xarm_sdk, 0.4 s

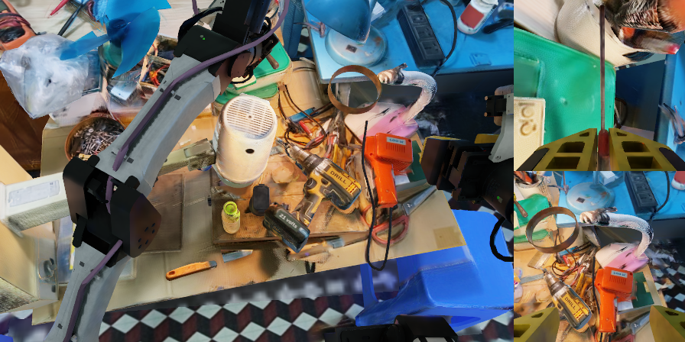R 251 -291 331, 81 0 -58, -1 -100 0, 59. L 560 -56 186, 70 -29 -65, 32 -69 65, 7. Camera 53 4 734, 40 -7 -92, -7 -100 4
right.set_servo_cartesian([251.5, -290.9, 330.6, -179.6, -54.5, -0.7])
right.set_gripper_position(534)
left.set_servo_cartesian([559.8, -55.5, 186.1, 135.3, -23.0, 45.8])
left.set_gripper_position(64)

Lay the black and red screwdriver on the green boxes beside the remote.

right.set_gripper_position(544)
left.set_servo_cartesian([569.1, -73.5, 171.8, 130.0, -13.5, 57.8])
left.set_gripper_position(0)
